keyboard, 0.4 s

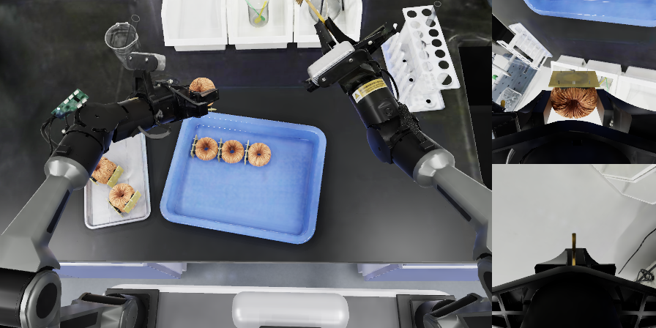R 102 540 455, -39 -4 92, -79 52 -31, 4. L -129 629 391, 60 54 59, -80 43 42, 53. Camera 856, -6 93 36, 100 7 0

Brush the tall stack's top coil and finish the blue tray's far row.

R> d46 r5 s3 k3 e6 j14 x4 L> d20 f17 s6 i13 e21 j19 x40
